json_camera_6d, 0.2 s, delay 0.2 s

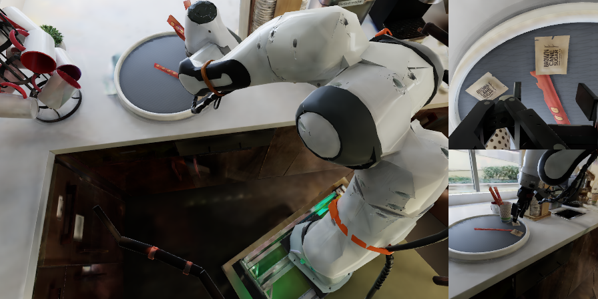R -94 -265 898, -13 17 98, -84 51 -20, 62. Camera 817, -1 -41 -91
{"arm": {"position": [-0.094, -0.265, 0.898], "rotation": [0.529, 0.845, -0.079, -0.838, 0.506, -0.204], "gripper": 0.062}}

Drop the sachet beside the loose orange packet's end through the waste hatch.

{"arm": {"position": [-0.106, -0.264, 0.900], "rotation": [0.556, 0.824, -0.112, -0.821, 0.522, -0.232], "gripper": 0.062}}
